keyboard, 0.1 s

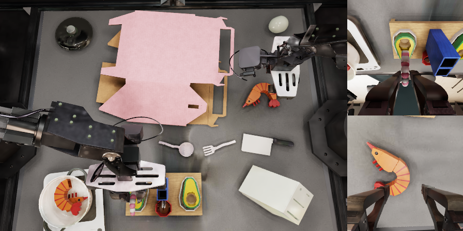R 255 644 256, 0 100 3, 2 -3 100, 48. L -96 585 -42, 1 91 -42, 100 -1 1, 13. Camera 698, -1 97 24, 100 1 0

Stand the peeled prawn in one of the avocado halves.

L> x13
